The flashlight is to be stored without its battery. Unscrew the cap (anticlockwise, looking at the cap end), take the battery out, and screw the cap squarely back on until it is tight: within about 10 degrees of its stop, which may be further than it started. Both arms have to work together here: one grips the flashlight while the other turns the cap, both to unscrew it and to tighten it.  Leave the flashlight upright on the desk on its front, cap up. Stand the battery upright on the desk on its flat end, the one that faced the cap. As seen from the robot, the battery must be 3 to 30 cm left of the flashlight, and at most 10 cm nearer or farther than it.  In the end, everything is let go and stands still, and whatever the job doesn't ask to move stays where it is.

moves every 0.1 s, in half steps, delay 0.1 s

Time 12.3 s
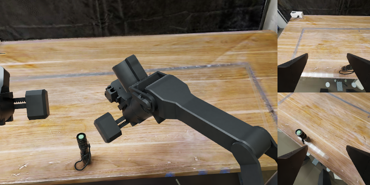C546 R489646368463582544577500564086 L428622362493565576600499510086

R472508499498494498500
R472510498498494498500
R474510500498496498500
R472510499496496498500
R472508499498494498500
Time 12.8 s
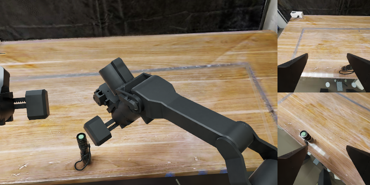C546 R482648368463583541574500567086 L428622362493565576600499510086

R472508499498494498500
R472510499
R474508500498496498500
R476508500498496498500
R482504500
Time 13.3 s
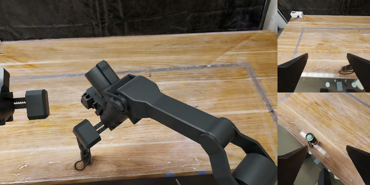C546 R475651367463585537571500571086 L428622362493565576600499510086

R486504501498498498500
R484504501
R484504501500498500500
R484504501500496500500
R484504501
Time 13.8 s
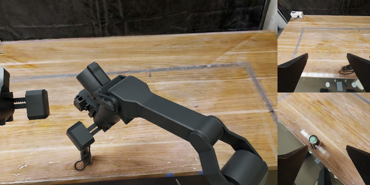C546 R471653367463586535569500572086 L428622362493565576600499510086

R486502501
R490502501500498498500
R490504499
R490500501
R492502503498500500500
